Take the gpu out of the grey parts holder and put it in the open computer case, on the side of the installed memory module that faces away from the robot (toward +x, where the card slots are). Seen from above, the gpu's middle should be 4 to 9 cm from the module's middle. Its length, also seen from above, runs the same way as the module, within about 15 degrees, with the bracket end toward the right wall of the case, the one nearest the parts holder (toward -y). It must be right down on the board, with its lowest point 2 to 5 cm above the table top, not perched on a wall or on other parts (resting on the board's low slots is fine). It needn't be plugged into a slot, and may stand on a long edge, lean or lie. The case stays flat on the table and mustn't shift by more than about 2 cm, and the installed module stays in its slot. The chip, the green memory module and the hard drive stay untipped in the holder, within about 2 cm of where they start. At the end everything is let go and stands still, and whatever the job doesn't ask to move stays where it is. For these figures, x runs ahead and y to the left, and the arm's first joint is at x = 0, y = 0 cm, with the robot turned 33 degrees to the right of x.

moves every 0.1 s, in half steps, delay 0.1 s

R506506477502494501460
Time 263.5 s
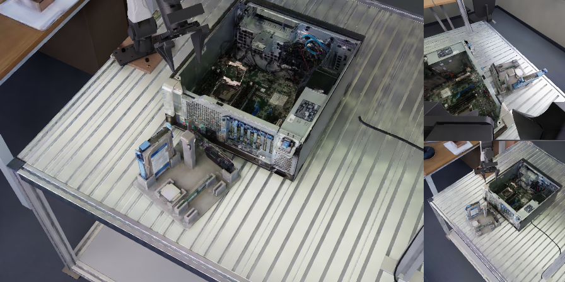C553 R482748495534567435412499453074

R509514454504488499460
R517522428506480500474
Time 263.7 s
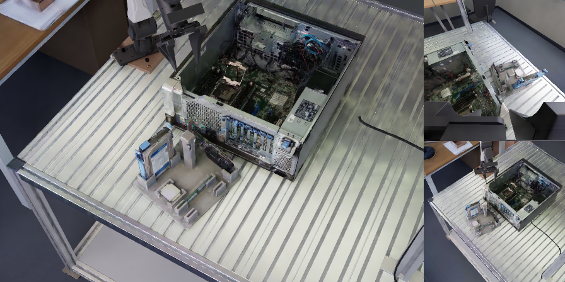C553 R482747494535567435412499452050

R520536414508474501495
R523538421508472501511
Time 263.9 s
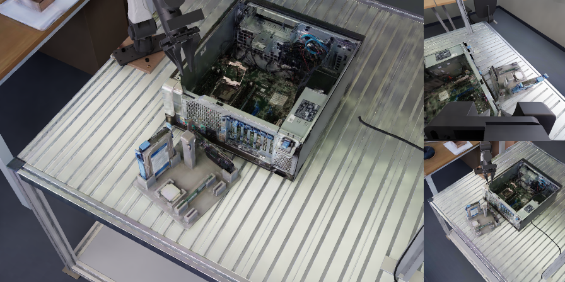C553 R482748487536568436413500450030

R529536425508468501500
R531532424507466498500
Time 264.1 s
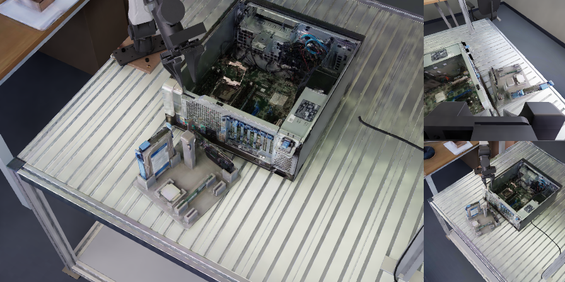C553 R484751481539570440416500445034

R530530426507468498500
R533542431509470499500
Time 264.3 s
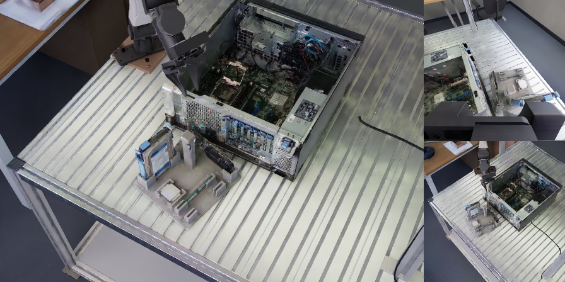C553 R486752474544570443420501440034

R538550435508472501500
R538552443510474501500
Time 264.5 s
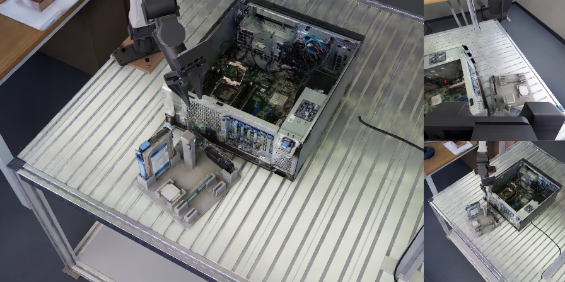C553 R488754467547570446424502435034

R542560448510480501500
R544564455510486501500
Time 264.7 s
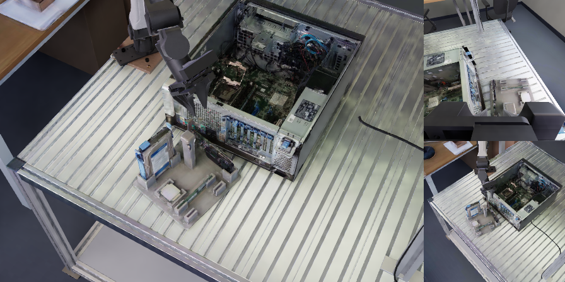C553 R492756462550570449428502431034

R545564464510488501500
R534552473508492501500
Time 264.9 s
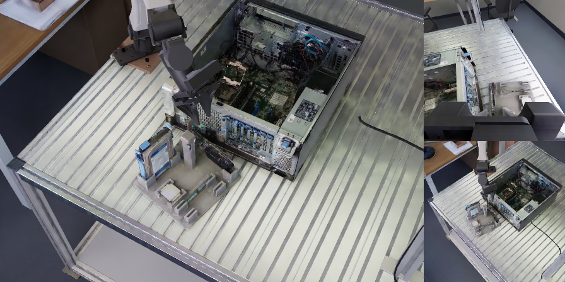C553 R494760458551571451429503430034

R538546479506490500500
R541540484504490499500
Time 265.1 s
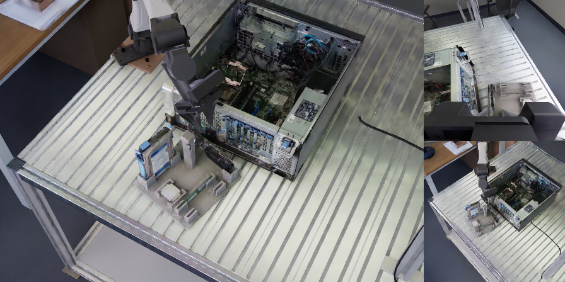C553 R495763455551572453429504430034

R542538482504490499500
R538542485506492500500
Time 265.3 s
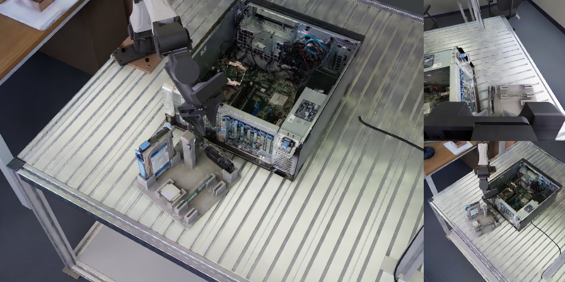C553 R497763454552571453430504429034

R533542490506494500500
R528540492506494500500
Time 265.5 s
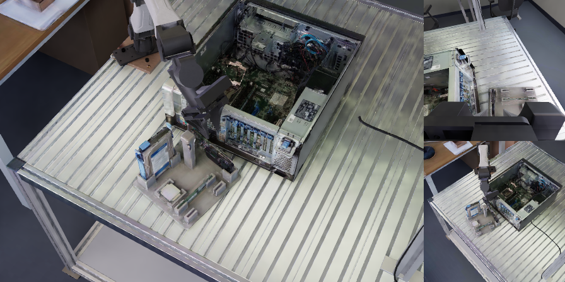C553 R499765452552571453431504428034

R527538494506494500500
R528538492506494500500
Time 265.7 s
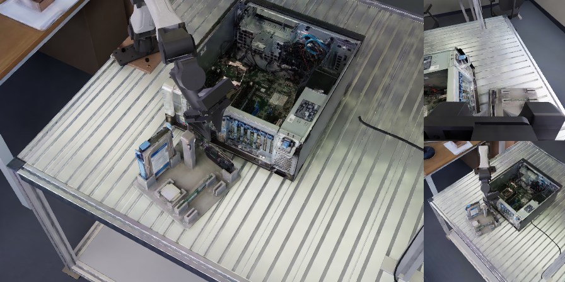C553 R500766451553571454431504428034

R528538492506494500500
R525538495506494500500
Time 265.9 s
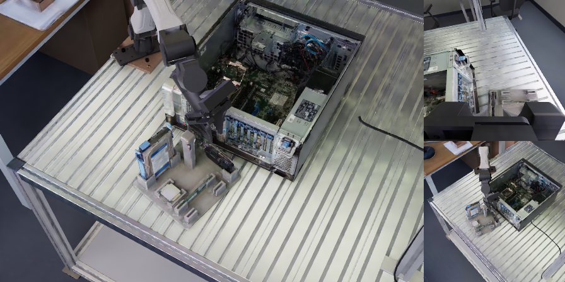C553 R501766450553571454432504427034

R521534499506496500500
R518532502506496500500
